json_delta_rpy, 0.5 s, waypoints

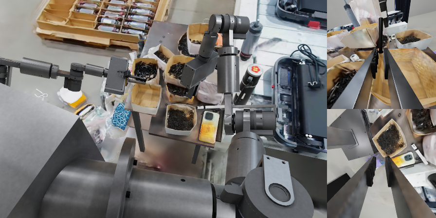R 472 -222 246, -29 6 -95, 91 -29 -30, 17. L 529 34 126, 36 -88 -31, -93 -30 -22, 9. Camera -103 -368 1079, 48 22 -85, 42 -91 -1

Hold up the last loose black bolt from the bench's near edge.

{"right": {"position": {"x": 9.9, "y": 19.4, "z": -18.0}, "rotation": {"roll": 2.4, "pitch": -2.2, "yaw": 7.0}, "grip": 0.18}, "left": {"grip": 0.04}}
